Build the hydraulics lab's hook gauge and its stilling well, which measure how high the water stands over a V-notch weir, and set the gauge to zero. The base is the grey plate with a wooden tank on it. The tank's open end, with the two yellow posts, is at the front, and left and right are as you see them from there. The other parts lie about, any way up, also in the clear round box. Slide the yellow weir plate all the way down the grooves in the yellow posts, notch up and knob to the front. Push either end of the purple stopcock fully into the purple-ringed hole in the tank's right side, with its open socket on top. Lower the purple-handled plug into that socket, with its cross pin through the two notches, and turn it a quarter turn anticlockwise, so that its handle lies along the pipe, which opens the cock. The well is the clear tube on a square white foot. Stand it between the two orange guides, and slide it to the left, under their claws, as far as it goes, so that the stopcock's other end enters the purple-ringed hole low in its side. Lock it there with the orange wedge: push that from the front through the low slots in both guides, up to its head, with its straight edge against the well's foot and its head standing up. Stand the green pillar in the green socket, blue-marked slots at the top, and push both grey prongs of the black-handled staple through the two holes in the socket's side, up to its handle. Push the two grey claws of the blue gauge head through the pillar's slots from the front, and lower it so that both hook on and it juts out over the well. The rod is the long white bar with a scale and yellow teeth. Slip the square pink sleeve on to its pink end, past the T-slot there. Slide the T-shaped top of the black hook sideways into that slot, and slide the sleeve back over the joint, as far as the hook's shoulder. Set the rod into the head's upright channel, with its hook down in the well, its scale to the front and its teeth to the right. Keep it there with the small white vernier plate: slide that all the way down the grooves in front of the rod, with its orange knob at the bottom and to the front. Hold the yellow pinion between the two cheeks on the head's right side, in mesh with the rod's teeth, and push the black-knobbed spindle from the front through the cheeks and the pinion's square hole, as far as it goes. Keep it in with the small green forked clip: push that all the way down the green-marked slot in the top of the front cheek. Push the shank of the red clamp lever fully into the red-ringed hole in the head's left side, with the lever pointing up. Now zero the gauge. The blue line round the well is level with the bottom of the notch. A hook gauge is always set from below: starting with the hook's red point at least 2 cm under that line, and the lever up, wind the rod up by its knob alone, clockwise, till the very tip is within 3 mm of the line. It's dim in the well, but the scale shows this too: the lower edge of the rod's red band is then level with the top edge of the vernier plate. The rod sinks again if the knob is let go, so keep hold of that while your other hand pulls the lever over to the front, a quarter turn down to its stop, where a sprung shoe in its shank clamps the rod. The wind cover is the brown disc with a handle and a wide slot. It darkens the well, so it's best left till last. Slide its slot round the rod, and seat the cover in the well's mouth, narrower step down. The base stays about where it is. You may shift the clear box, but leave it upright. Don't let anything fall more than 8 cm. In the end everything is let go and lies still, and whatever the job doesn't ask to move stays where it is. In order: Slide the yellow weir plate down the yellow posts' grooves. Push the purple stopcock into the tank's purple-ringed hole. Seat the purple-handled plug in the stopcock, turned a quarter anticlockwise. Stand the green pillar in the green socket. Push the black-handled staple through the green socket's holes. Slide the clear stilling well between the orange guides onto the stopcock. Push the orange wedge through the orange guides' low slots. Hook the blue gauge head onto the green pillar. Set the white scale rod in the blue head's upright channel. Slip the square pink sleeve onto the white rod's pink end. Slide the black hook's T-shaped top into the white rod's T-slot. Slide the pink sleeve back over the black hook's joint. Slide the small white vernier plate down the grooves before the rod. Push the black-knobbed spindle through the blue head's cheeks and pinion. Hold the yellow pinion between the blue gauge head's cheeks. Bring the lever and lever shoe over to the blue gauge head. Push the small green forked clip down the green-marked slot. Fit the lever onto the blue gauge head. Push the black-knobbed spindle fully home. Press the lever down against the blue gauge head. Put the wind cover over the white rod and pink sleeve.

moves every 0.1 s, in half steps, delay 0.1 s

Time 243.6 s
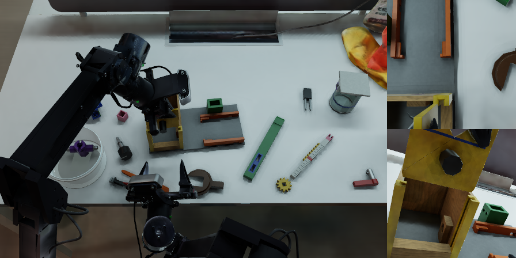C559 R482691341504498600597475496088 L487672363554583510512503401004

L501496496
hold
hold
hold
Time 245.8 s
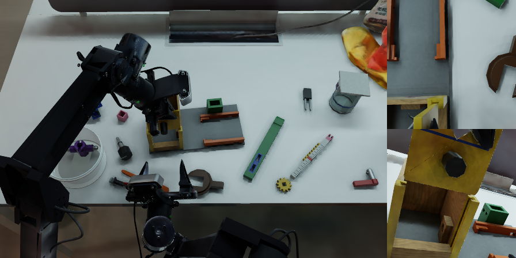C559 R482691341504498600597475496088 L488673362555583507511501401004

L499512502
L500512502
L500510500
L500506500
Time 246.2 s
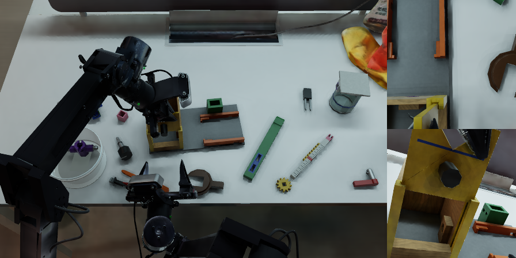C559 R482691341504498600597475496088 L488675363555583506511500401004

L500504500
hold
L500496500
L500494500
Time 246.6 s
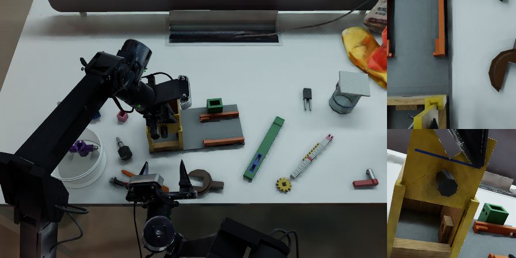C559 R482691341504498600597475496088 L488677363555583506511500401004

L500492500
L500492500
L500492500
L500494500
hold
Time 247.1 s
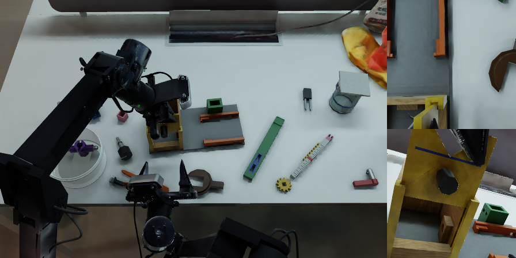C559 R482691341504498600597475496088 L488677362555583507511501401004

hold
hold
L500514502
L500528502
L500536502
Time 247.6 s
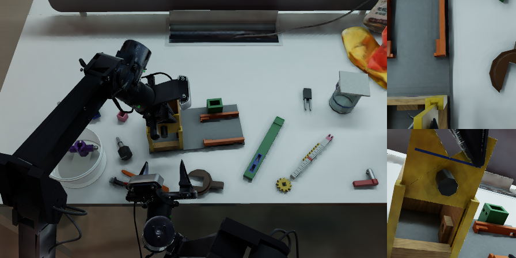C559 R482691341504498600597475496088 L488678362555583507511501401004

L499534502
L499532502
L499534502
L500522502
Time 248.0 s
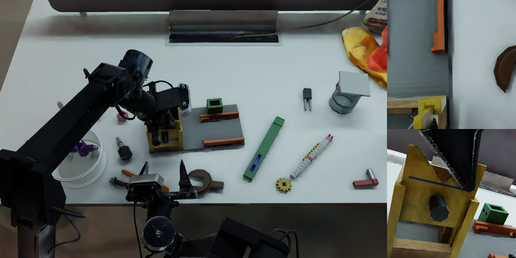C559 R482691341504498600597475496088 L488685362555583507511501401004

L500518502
L499518502
L499522502
L499518502
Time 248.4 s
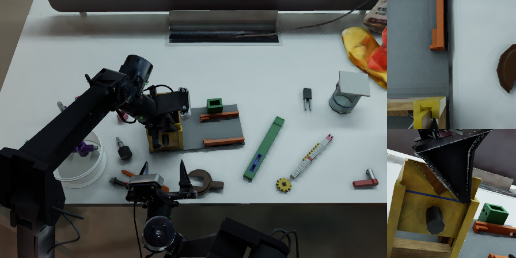C559 R482691341504498600597475496088 L488688362556583507511501401004

L499522502
L499528502
L499532504
L499536504
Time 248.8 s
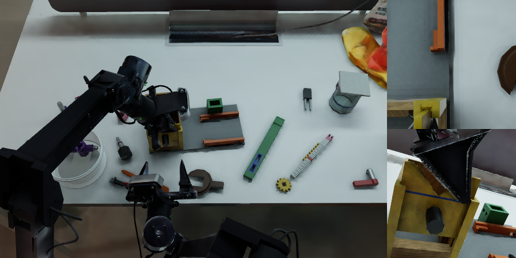C559 R482691341504498600597475496088 L488688363557581508512501401004

L499540504500500506497
L499538504500500508497
L499538504500500508497
L499538504500500508497
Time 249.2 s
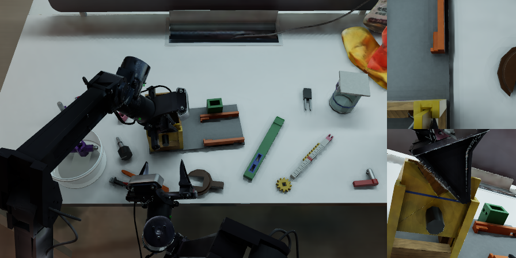C559 R482691341504498600597475496088 L488688363559581508512501401004

L499538504500500508497
L499538504499500511497
L499538504499500511497
L499538502499500511497
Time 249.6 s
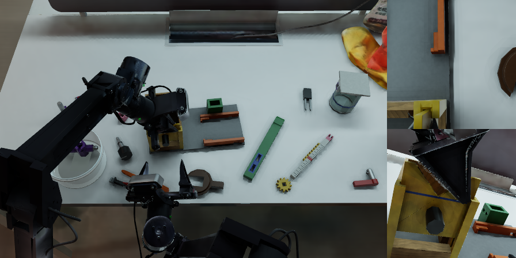C559 R482691341504498600597475496088 L488688363559580508512501401004

L497538503501500510497
L497538503501500510497
L497538505499500511498
L499538502499500511498
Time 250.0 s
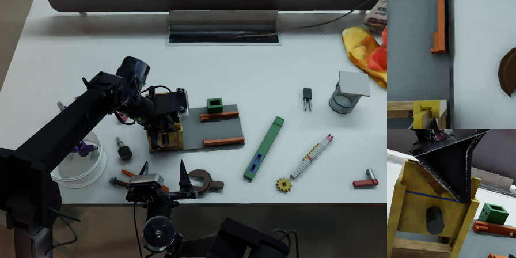C559 R482691341504498600597475496088 L488688363559580508512502401004

L497538503499500511498
L497538503499500511498
L497538503499500511498
L499532502500500508498
L497524503500500508498
L499518502500500506498
L499512502
L499506502499500504498
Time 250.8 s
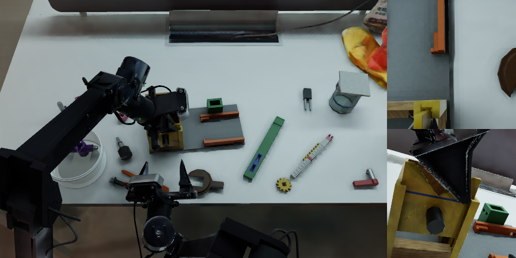C559 R482691341504498600597475496088 L488688363559580508512501401004

L499500502
L499494502
L499492502
L499498502
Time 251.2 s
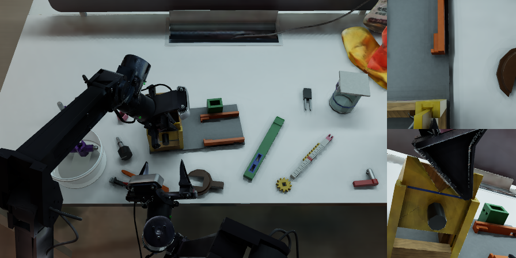C559 R482691341504498600597475496088 L488686363558581508512501401004

L499504502
L499506502
L499506502
L499508502
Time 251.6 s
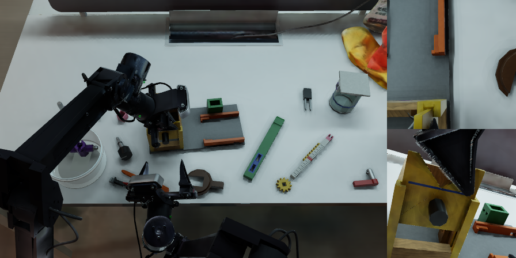C559 R482691341504498600597475496088 L488685363558581508512501401004

L499508502
L499504502
L498502500
hold
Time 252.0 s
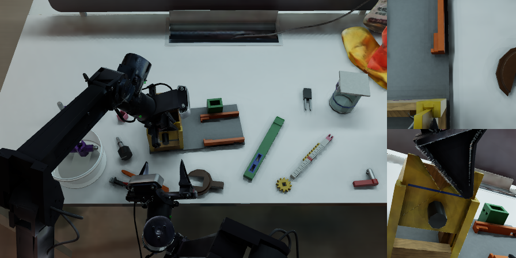C559 R482691341504498600597475496088 L488686363558581507511501401004

hold
L500502500
hold
L500504502
L500504502
L500506502
L500506500
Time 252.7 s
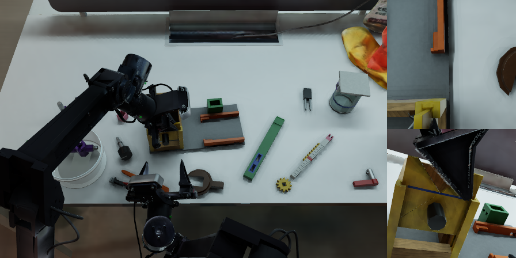C559 R482691341504498600597475496088 L488687363557582507511501401004

L500506500
L500506498
L500506500
L500508502
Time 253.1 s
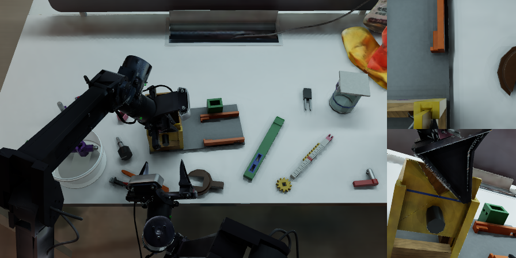C559 R482691341504498600597475496088 L488688363557581508511501401004

L500510502
L499512504
L500514502
L500516502
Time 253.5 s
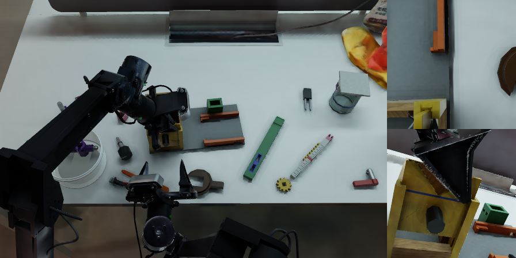C559 R482691341504498600597475496088 L488688363558581508512501401004

L500518500
L500520500
L500522502
L500524502
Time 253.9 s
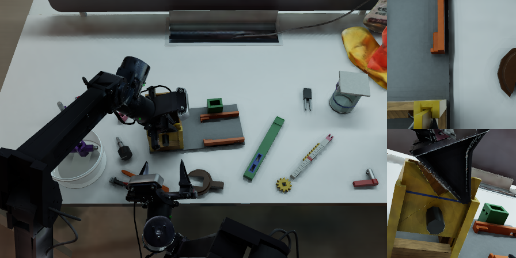C559 R482691341504498600597475496088 L488688363559580508512501401004

L501526504
L499528504
L501530504
L500532502
L500534502
L500536502
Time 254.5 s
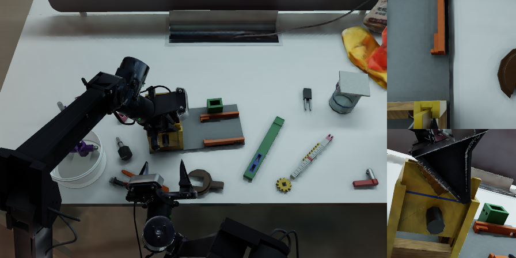C559 R482691341504498600597475496088 L488688363560580508512501401004

L500536502
L500536502
L501536504500500506498
L501536504500500506498
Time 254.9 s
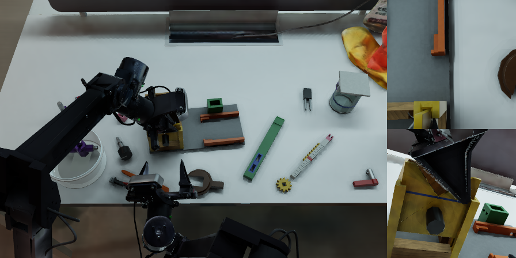C559 R482691341504498600597475496088 L488688363561579508512502401004

L499536502500500506498
L499536502500500508498
L499536502500500508498
L499536502500500508498
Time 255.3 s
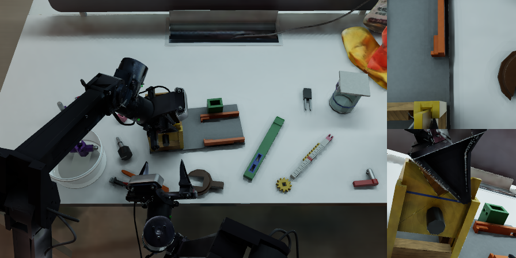C559 R482691341504498600597475496088 L488688363562578508512501401004

L499536502500500508498
L499536502499500511498
L499536502499500511498
L499536502499500511498
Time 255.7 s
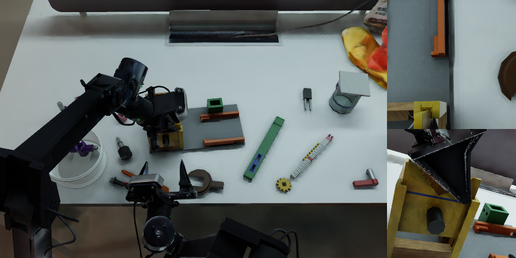C559 R482691341504498600597475496088 L488688363562578508512501401004

L498536500501500510498
L498536500501500510498
L499530502500500508498
L499522502500500508498
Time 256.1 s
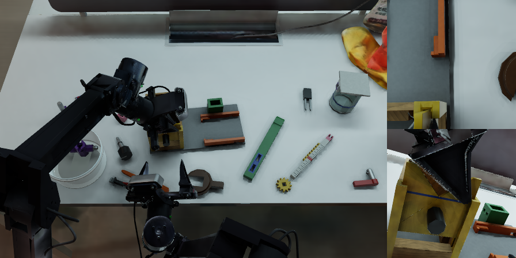C559 R482691341504498600597475496088 L488688363562578509512502401004

L499516502500500506498
L499512502
L499506502499500504498
L499500502
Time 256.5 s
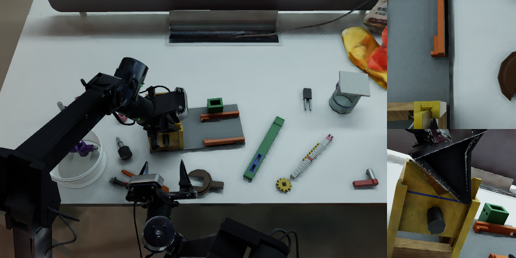C559 R482691341504498600597475496088 L488688363562578508512501401004

L500494500500500500498
L500490500
L494490500500498502497
L489490499500498506497
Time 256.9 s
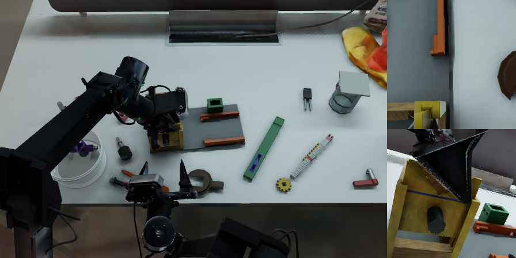C559 R482691341504498600597475496088 L488688363561579508512501401004

L489492499
L491494498
L491498498
L491498498
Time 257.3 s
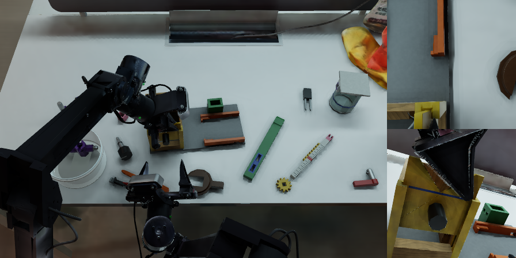C559 R482691341504498600597475496088 L488687363560580508511501401004

L491498498
L491498498
L491500498
L493500498
L493500498
L493502498
L493502498
L496502499
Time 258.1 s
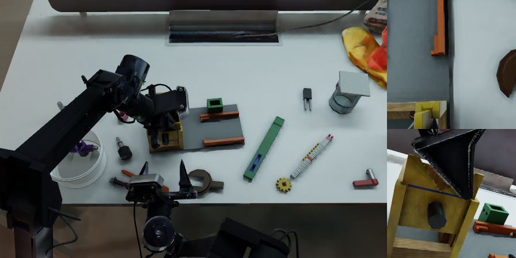C559 R482691341504498600597475496088 L488686363559580508511502401004

L496502499
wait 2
L494502500
L490504501
L490506502
L493510504
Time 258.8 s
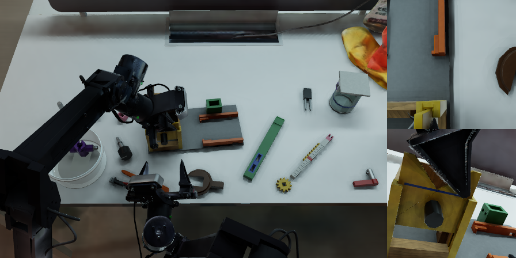C559 R482691341504498600597475496088 L487686362559580508511501401004

L496512501
L496514501
L498516500
L498518499
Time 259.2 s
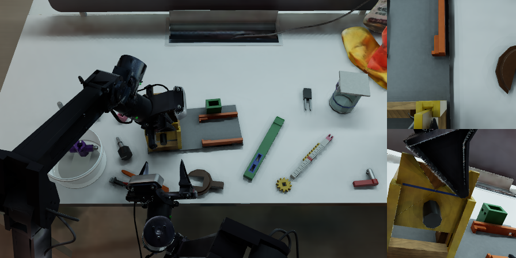C559 R482691341504498600597475496088 L487686362560580508511502401004

L496520501
L497522503
L497522503
L497526505
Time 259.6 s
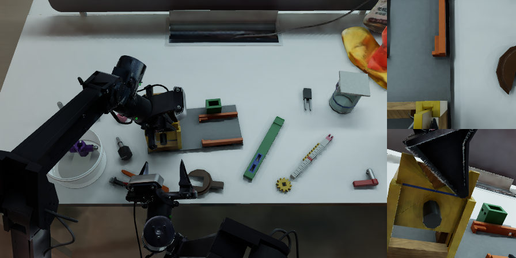C559 R482691341504498600597475496088 L487686362560579509511502401004

L497528503
L499528502
L498530500
L498530500497498505497
L498530500497498505497
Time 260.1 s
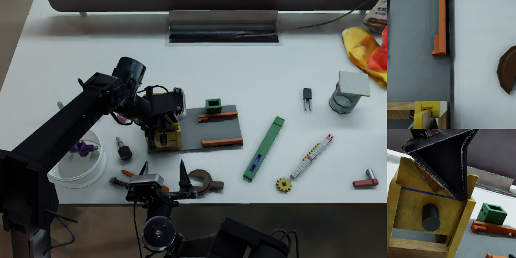C559 R482691341504498600597475496088 L487687362561579509511502401004

L497528503
L497530505
L497530505
L497532503
L499534502
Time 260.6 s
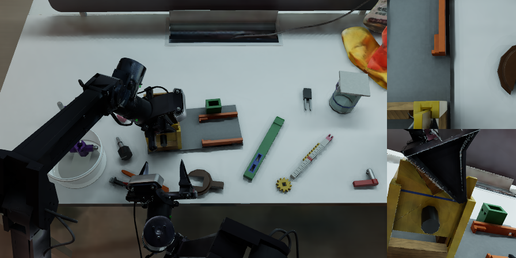C559 R482691341504498600597475496088 L487688362561579509511502401004

L497538503497498505497
L497542503498498507497
L497540503498498507497
L497540503498498507497
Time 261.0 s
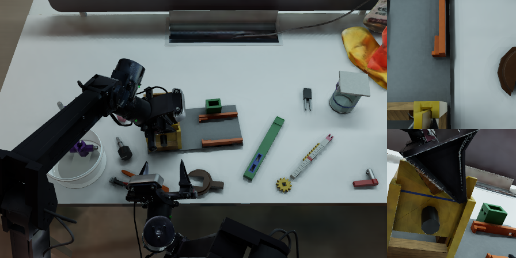C559 R482691341504498600597475496088 L487688362562578509511502401004

L497540503496498509497
L497540503496498509497
L497540503496498509497
L497540503496498509497
L497540503496498509497
L497540503496498509497
L497540503496498509497
L497540503496498509497
L497540503496498509497
L497540503496498509497
L497540503496498509497
L499532502498498507497
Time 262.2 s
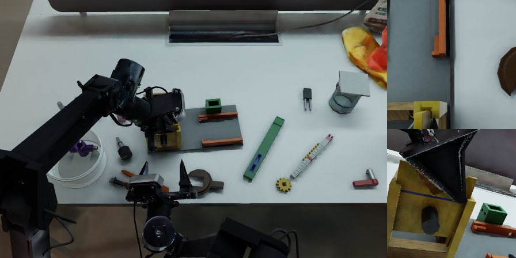C559 R482691341504498600597475496088 L487688362562578509511502401004

L499524502498500507497
L499518502
L499512502499500504497
L500506502
L500500502500500502498
L500494502
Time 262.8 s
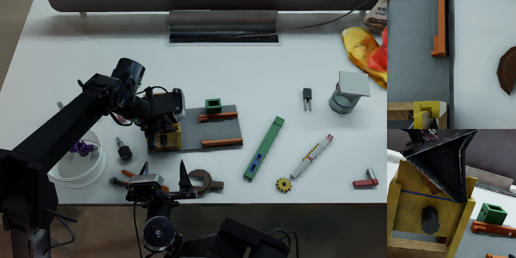C559 R482691341504498600597475496088 L487688362561579508511502401004

L503488503
L505490503
L507496504
L507498504
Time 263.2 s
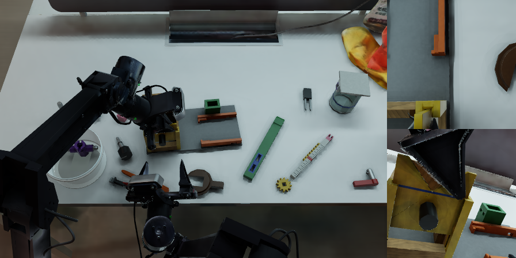C559 R482691341504498600597475496088 L486687362560580508512501401004

L507498504
L507498504
L507498504
L507498504
L507498504
L507498504
L507498504
L507498504
L507498504
L507498504
L507498502
L505498503
L505498503
L505498503
L503498503
L503496503
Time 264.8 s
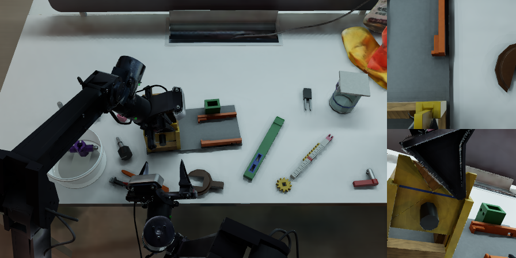C559 R482691341504498600597475496088 L486687362560580508512501401004

L503496503
L503496503
L503498503
L503498503
L502498501
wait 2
